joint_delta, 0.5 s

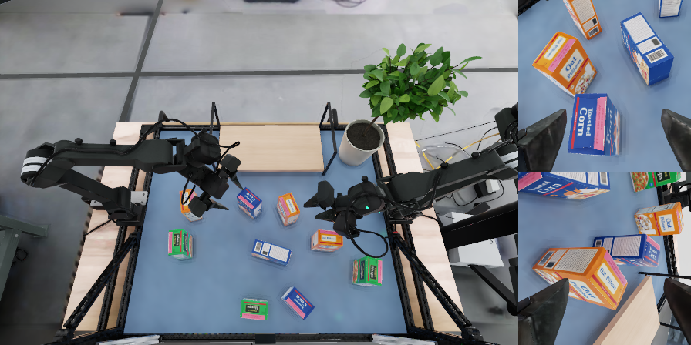R joints 13 60 37 -17 12 -66, -38 -143 180, 3 78 -62, 27 59 76, 66. L joints 9 80 60 -31 22 44, -4 90 201, -28 -65 -71, -77 59 -24, 66. Camera -253 14 920, 41 0 -91, 0 -100 0

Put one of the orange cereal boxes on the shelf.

R565777754330517111501 L586488519246546804500
